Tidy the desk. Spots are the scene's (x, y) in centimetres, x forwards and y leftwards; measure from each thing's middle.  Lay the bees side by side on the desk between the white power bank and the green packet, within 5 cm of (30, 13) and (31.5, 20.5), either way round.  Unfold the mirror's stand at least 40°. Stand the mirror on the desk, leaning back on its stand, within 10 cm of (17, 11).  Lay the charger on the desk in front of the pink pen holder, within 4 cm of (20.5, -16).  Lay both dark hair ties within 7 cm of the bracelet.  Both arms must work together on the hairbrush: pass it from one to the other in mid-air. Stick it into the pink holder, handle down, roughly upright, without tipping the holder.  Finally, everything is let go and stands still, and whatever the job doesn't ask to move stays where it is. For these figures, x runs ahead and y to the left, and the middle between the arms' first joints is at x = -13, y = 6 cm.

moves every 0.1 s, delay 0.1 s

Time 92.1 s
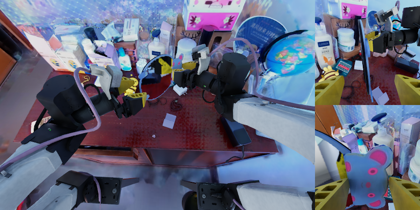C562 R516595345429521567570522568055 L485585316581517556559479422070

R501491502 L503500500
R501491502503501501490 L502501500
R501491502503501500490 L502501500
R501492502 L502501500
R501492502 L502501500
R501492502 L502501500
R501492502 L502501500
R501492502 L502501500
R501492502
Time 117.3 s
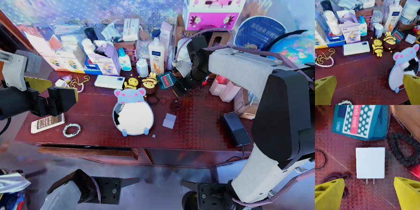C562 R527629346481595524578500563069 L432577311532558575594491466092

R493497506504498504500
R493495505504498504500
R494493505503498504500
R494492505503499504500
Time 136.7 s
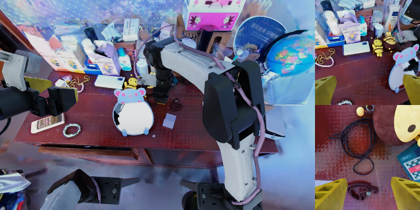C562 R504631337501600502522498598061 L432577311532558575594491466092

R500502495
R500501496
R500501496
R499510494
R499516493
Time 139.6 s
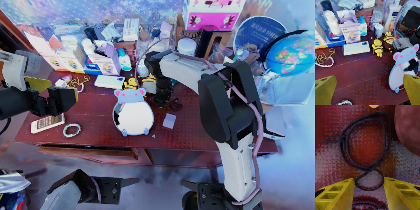C562 R503640334501600500520500598040 L432577311532558575594491466092

R501507498499500499494
R501507498499500499495
R501507498499500499495
R501507498499501499507
R501508498
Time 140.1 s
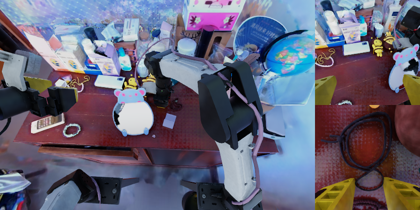C562 R503640334501600500520500598039 L432577311532558575594491466092

R501508498
R501507498
R501507498
R501507498
R501507498
R501507498
R505492497
R509477497
R515466498
R520454500
R529456510
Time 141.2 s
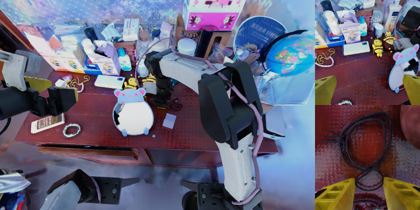C562 R505639333502600497520502598039 L432577311532558575594491466092

R538459520503501502500
R539466521503501502500
R540473522503500501500
R538477521503498501500
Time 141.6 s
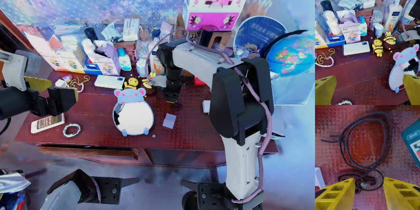C562 R515634338502600496523503597039 L432577311532558575594491466092

R537480522503498501500
R540485523503498501500
R541489523
R538495520
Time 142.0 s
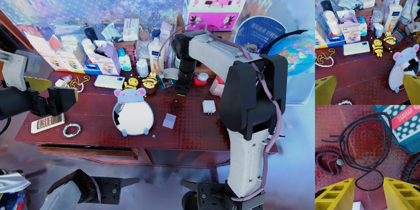C562 R527631345501600499523501597039 L432577311532558575594491466092

R528503515
R519508510
R513509508
R508504507
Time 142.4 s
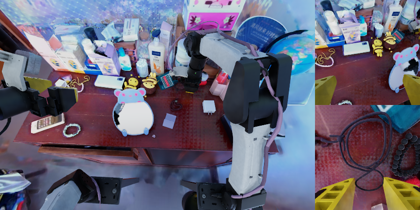C562 R536634349501600498523502597039 L432577311532558575594491466092

R505505505
R506505504
R506507503
R506508502
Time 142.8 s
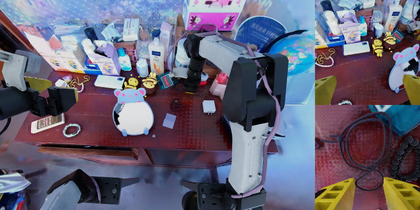C562 R536637350501600499521501598039 L432577311532558575594491466092

R505506502
R506506501
R506508498
R506509496
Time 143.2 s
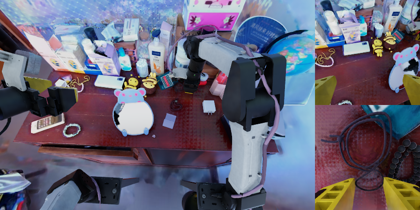C562 R536638352500600502521498598039 L432577311532558575594491466092

R507508494497501499500
R507507492496501499500
R507507491495502499500
R508507491495502499500
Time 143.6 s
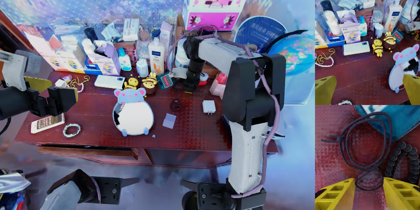C562 R535639353500600503520497598039 L432577311532558575594491466092

R508507491495502499500
R507507491495502499500
R507507491495502499500
R508507491495502499500
R508507491495501499500
R508507491495501499500
R508507491495502499500
R508507491495502499500
R507506491495502499500
R508507491495502499500
R508507491495502499500
R508507491495502499500
R507507491495502499500
R508507491495502499500
R507506491495501499514
R507506491495501499507
R507507491495501499500
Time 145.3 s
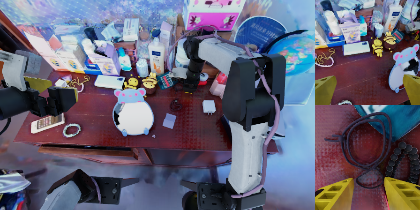C562 R535639353500600503520497598045 L432577311532558575594491466092

R508507493496502498500
R508507493496502498500
R508507493496502498500
R508507493496501498500
R508491490496501498500
R508474487496501498500
R506464483496504499500
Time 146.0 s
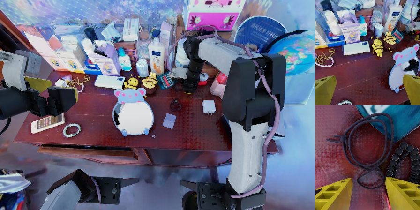C562 R535638353499600502520498598046 L432577311532558575594491466092

R504455481497506499500
R499456482501514501505
R493456484505520502505
R489461485508525503508
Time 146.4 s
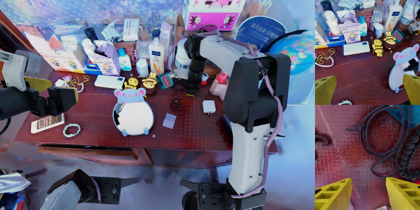C562 R537634347501600496527504596049 L432577311532558575594491466092

R485467485508528504505
R482473488509529505507
R481474491510529505500
R481473492511530506507
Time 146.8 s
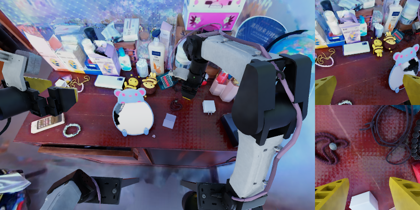C562 R534630340501600497550502587057 L432577311532558575594491466092

R481472494512530506505
R481472494512530506506
R481473494512531506500
R481474494512531506507
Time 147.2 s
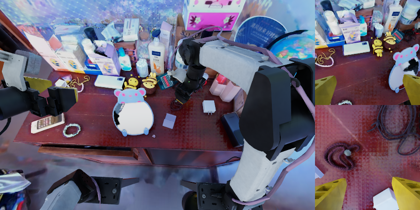C562 R530629334499600501571500571065 L432577311532558575594491466092

R482474494512531506505
R483473495512531506507
R484473495512531506500
R484474495512531505507
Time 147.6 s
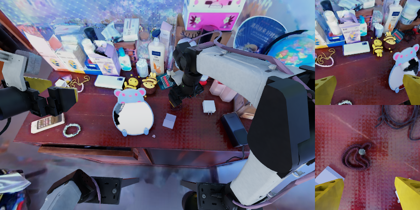C562 R524627328498600505587500549073 L432577311532558575594491466092

R485475494512531505505
R487483497512528504505
R489490500512524504500
R493495506511517504500
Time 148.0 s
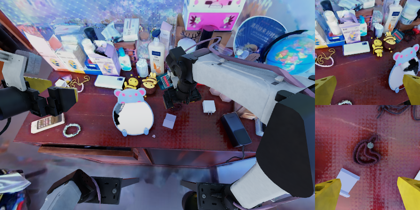C562 R520626323499600509597499525079 L432577311532558575594491466092

R495496511510511504500
R496493514510507503500
R496491515510504503500
R497492513509503502500
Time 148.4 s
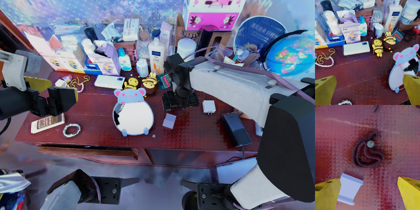C562 R519630322499599511599499515080 L432577311532558575594491466092

R497494511508502502500
R497495511507502502500
R497495511507502501500
R497493511507502501500
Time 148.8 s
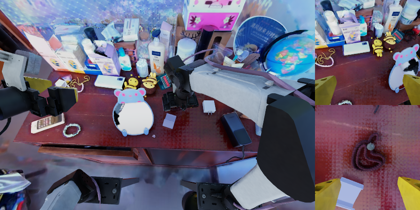C562 R519632323499599513599500514080 L432577311532558575594491466092

R498493510506501501500
R498492509505501501500
R498492508505501501500
R498492508505501501500
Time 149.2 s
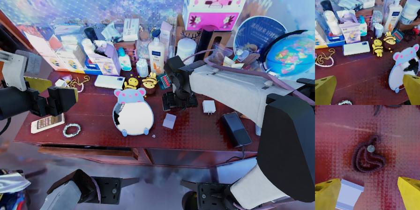C562 R519632323498599514599500513080 L432577311532558575594491466092

R498492508505501501500
R498491508505501501500
R498491508505501501500
R498491508505501501500
R498491508505501501500
R498491508505501501500
R498491507505501501500
R499492506504501500500
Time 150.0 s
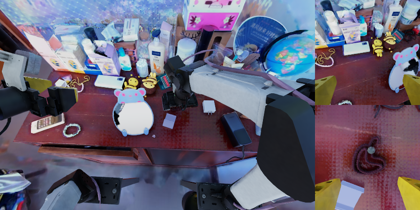C562 R519632324498599515599500513080 L432577311532558575594491466092

R499492505503500500500
R499492504
R498492503
R498492503
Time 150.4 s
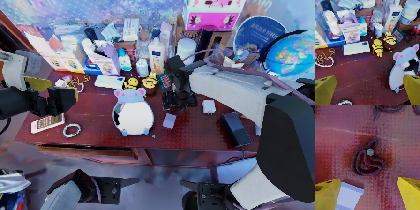C562 R519632324499599517599499513080 L432577311532558575594491466092

R498492503
R498492503
R498492503
R498493503
R498493503
R498493503
R499493503
R498493503
R499493503
R499494503
R499494502
R499494502
R499503505
R499510507
R499511507
R500517507
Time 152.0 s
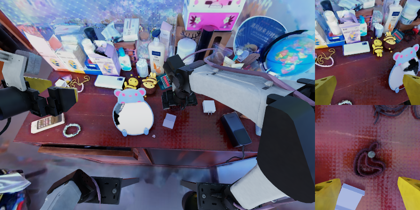C562 R518631326498598519599500513080 L432577311532558575594491466092

R501522505
R502525503
R503522501
R504520499
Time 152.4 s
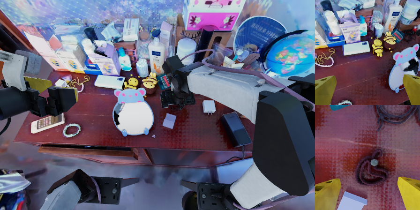C562 R517634328497598521599500513080 L432577311532558575594491466092

R504519499
R504520498
R504522498497500499500
R504522497497500499500
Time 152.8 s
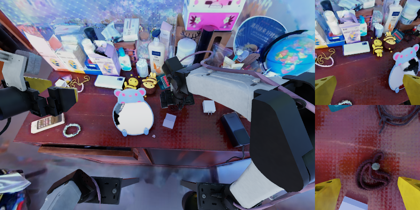C562 R517636329497598521599501513080 L432577311532558575594491466092

R504522497497500499500
R504519497497500499500
R504517497497500499500
R505515497497500499495
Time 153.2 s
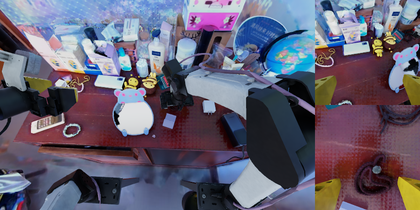C562 R517638329497598521599501513080 L432577311532558575594491466092

R505514496497500499495
R505515495496500498492
R506515495496500498492
R506515495496500498492
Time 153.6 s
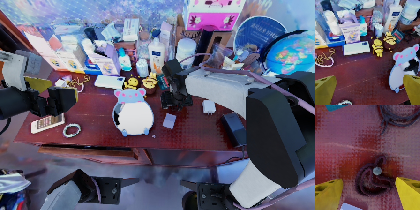C562 R517638329496598522599501513072 L432577311532558575594491466092

R505514495496500498492
R505514495496500498492
R505514495496500498492
R505513495496500498492
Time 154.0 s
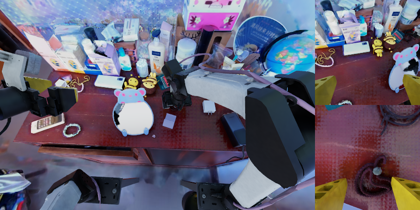C562 R517638329496598522599501513061 L432577311532558575594491466092

R505513495497500499492
R505512496497500499492
R504511496497500499492
R504511495497500500492
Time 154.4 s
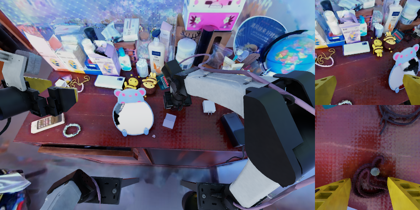C562 R517639329497598522599500513049 L432577311532558575594491466092

R504511495497500500492
R504511495496500499492
R504511494496500499492
R504511494496499499492
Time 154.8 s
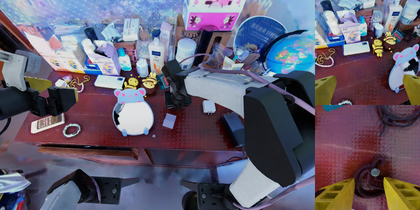C562 R517639330497597522599500513039 L432577311532558575594491466092

R504511493496499499492
R504511493496500499492
R504511493496500500492
R504511493495500500492
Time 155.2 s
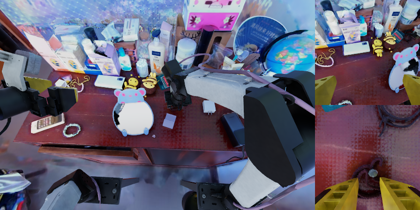C562 R517639330498597523599500513028 L432577311532558575594491466092

R504511493495500500492
R504511493495500500492
R503511493495500500492
R503511493495499500492
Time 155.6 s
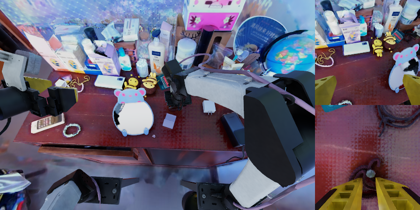C562 R517639330497597523599500513017 L432577311532558575594491466092

R504511493496500499493
R504511493496500499494
R505511492495500499495
R505511492495500499495
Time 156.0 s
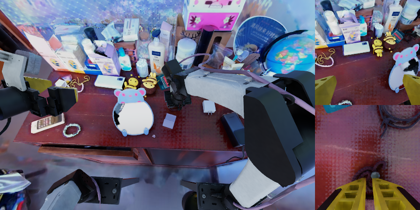C562 R517639330497597523599500513008 L432577311532558575594491466092

R505511492496500499495
R505511492496500499495
R505510492496500499495
R505510492496500499506
R505510492496500499500
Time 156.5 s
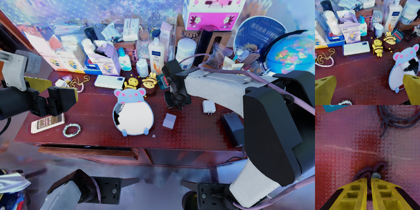C562 R517639330497597523599500513006 L432577311532558575594491466092

R505510492496500499500
R505510492496500499500
R505510492496500499500
R505510492496500499500
R505509493496500498500
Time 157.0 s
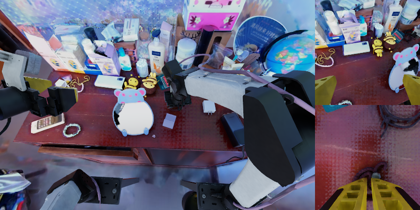C562 R517639330496597523599501513006 L432577311532558575594491466092

R505509493496500498500
R505495494496500498500
R504480496496500499500
R507472504498500499500
R510466513503500500500
R514470528510499502500
R519476537515499503500
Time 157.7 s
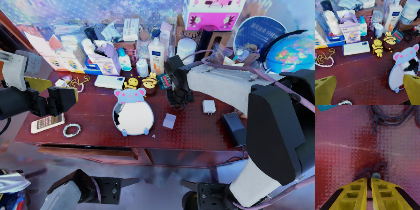C562 R520636330499598518599499512006 L432577311532558575594491466092

R514478535515498503500
R513479541519498504500
R513480542520497503500
R510481537519497503500
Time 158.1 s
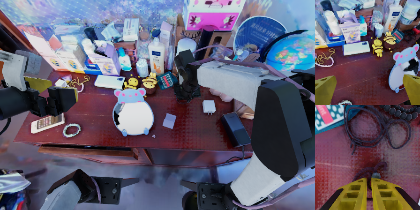C562 R527635338498596526599499511006 L432577311532558575594491466092

R511481539519498503500
R509482537519498503500
R508483536518498503500
R505484529515498503500
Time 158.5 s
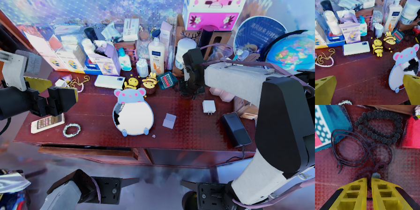C562 R532635346497593537599499511006 L432577311532558575594491466092

R501488524512498503500
R499493520509498502500
R498497517507498502500
R499500515506498501500
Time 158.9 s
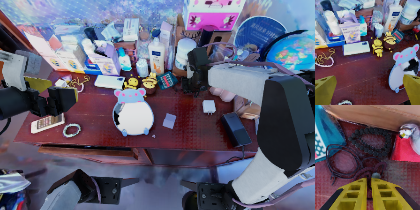C562 R534635350496590544599499512006 L432577311532558575594491466092

R500502514505499501500
R499502512505499501500
R498502511505499501500
R498501510505499501500
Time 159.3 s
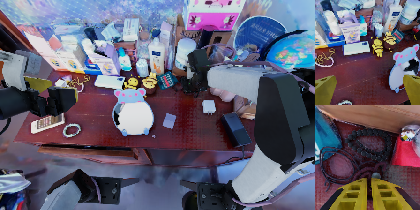C562 R535637352495589545599499512006 L432577311532558575594491466092

R498500509504499501500
R498500508503499501500
R498500507
R498500506
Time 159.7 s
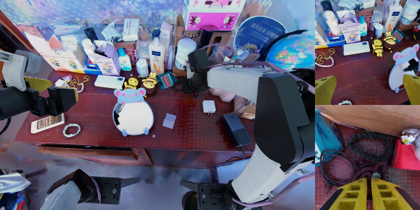C562 R535637353495589546599499513006 L432577311532558575594491466092

R498500506
R499500506
R499500506
R498500506
R499501506
R498500506
R498500506
R499500506
R499500506
R498500506
R499500506
R499500506
R499500506
R498500506
R498500506
R499501505
R499500505
R499501504
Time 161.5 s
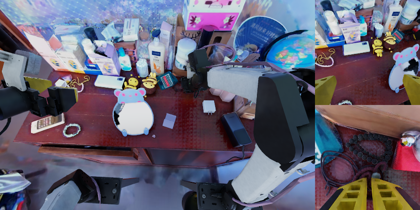C562 R535637353495588547599499513006 L432577311532558575594491466092

R499501504
R499500504
R499501504
R499501504501500501514
R499501504501500501506
R499500503
